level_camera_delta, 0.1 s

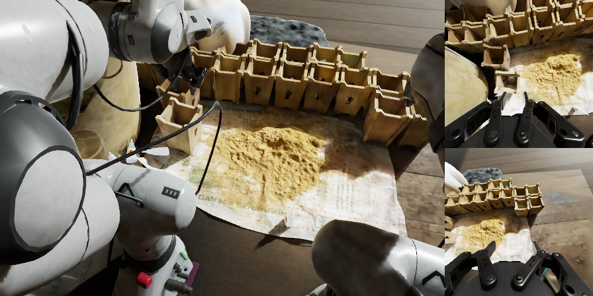R 416 448 448, 12 89 44, 94 4 -33, 88. L -112 551 640, 5 97 22, 94 4 -35, 44. Camera 845, -2 79 62, 100 2 0

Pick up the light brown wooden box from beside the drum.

L515572531480502513499
